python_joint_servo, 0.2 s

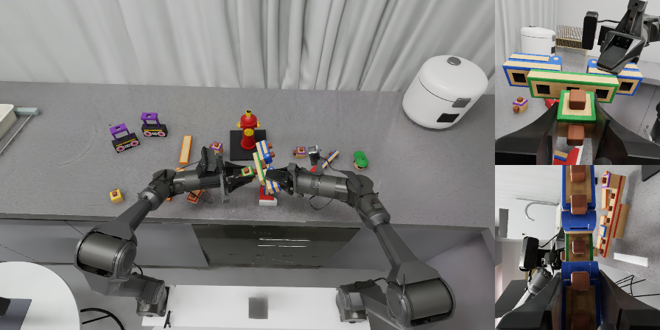R joints 11 71 -51 83 57 -17, 261 -49 202, 32 91 -26, 4 -29 -96, 31. L joints -14 83 -49 79 -67 -61, 279 21 181, 21 -97 -7, -97 -22 5, 31. Camera -145 11 870, 55 1 -83, 3 -100 0
right.servo_j([0.199, 1.233, -0.888, 1.444, 0.993, -0.298])
right.gripper.move(0.031)
left.servo_j([-0.236, 1.453, -0.853, 1.382, -1.165, -1.064])
left.gripper.move(0.031)

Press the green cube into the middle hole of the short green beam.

right.servo_j([0.194, 1.236, -0.891, 1.440, 1.006, -0.299])
right.gripper.move(0.000)
left.servo_j([-0.215, 1.447, -0.833, 1.376, -1.162, -1.061])
left.gripper.move(0.000)
